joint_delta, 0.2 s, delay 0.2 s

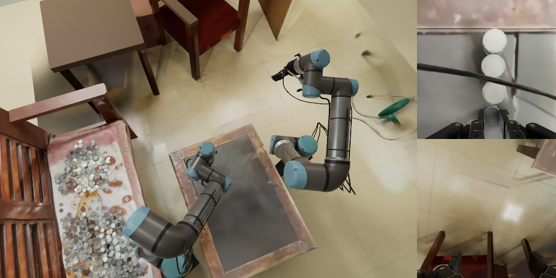R joints 44 -127 110 -96 -70 -41, 373 -540 438, 50 -3 -86, 2 100 -3, 87. L joints 19 -75 110 -125 -90 39, 304 17 94, 1 0 -100, 94 -34 1, 23. Camera 6 259 1505, 28 -24 -93, -64 -76 0

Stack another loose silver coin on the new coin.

L500500501498500500515
